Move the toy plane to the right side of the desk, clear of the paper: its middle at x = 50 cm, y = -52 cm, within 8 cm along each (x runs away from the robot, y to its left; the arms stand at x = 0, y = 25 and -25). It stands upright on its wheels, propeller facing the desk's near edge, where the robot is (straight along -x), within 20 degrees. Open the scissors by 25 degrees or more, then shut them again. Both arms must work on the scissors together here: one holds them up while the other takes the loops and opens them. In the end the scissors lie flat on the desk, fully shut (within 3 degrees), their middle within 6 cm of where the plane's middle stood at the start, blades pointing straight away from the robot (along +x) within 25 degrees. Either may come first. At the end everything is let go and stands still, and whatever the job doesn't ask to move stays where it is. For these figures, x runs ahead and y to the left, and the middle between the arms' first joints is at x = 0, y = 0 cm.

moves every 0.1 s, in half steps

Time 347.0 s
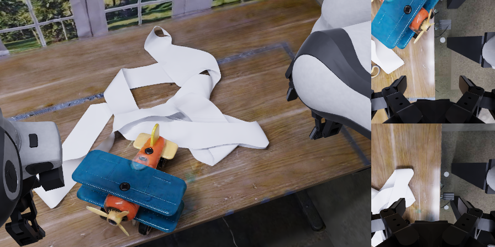C557 R556644345500600501532501405085e594561232 L438647300499600496530497405085e476561191

R494502500500498500500 L496504505500502500460
R485506501500496500500 L492508510500504500460
R463512501500488500500 L479522526500510500460
R444520502500482500500 L467536541500514500460
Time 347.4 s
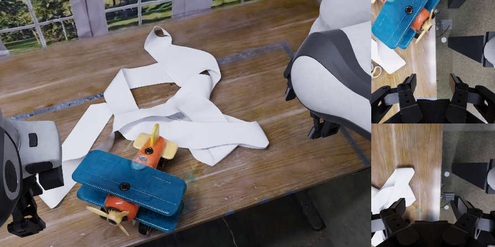C557 R555643345500600501533501406085e594561232 L438647301499600497529498404054e476560191

R411534502498472499500 L450558562498522499466
R389548505496466499500 L434576577496526499478
R362564507494458498500 L420594598494532498492
R346572510494454500500 L409606615494536498500
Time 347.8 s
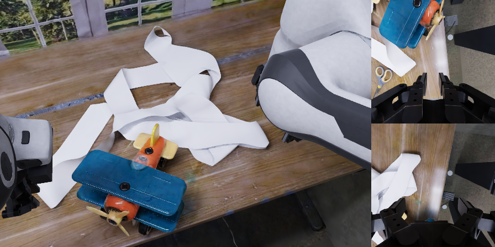C557 R540648345500600504549503413085e594558239 L430655311499600502516502401021e471556204

R334574514492450499500 L403612626492540499500
R329574516492448499500 L401616631492542499500
R326572517492448499500 L401618631492542499500
R326572519492448499500 L402616632494542500500
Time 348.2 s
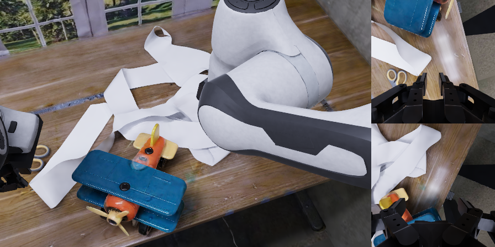C557 R517656346500600504569503428085e586554254 L416669327499600501496501400021e461553230

R326572517492448499500 L410616628496538499500
R326572517493448497500 L419616623497534497500
R337570517493452497500 L429618612499528497500
R350566517495454496500 L433618603499524497500
